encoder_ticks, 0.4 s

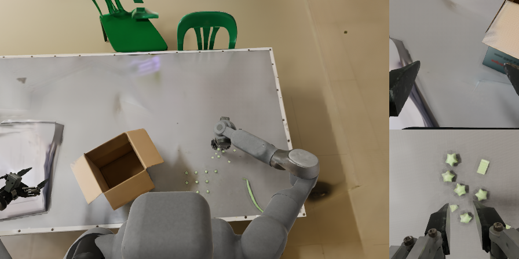R joints 3 52 -66 79 139 -31 56, 496 -181 41, 8 0 -100, -9 -100 -1, 27. L joints 102 -45 -87 -86 -24 10 74, 305 582 274, 71 -38 -59, -49 -87 -3, 88. Camera -1 -36 1453, 39 -1 -92, 0 -100 1
2087,2641,1296,2943,3630,1699,2684,27,3210,1538,1054,1066,1770,2165,2885,88

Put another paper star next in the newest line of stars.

2087,2656,1296,2909,3624,1685,2671,28,3210,1538,1054,1066,1770,2165,2885,88
